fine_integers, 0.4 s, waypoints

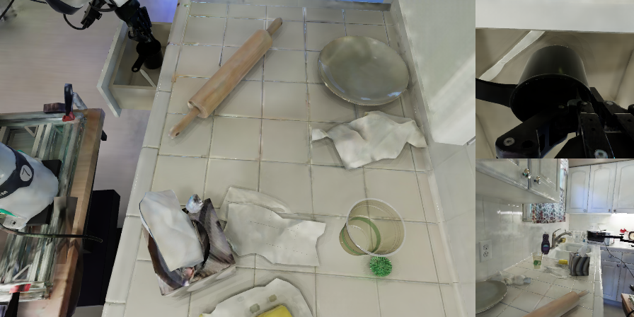R 286 467 -97, 33 -8 -94, 12 99 -4, 8. Camera 508 -305 595, 3 45 -89, 100 -6 0
28631,46718,-9716,1651,27940,-812,766

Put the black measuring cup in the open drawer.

29119,48090,-11516,2022,27844,-348,0
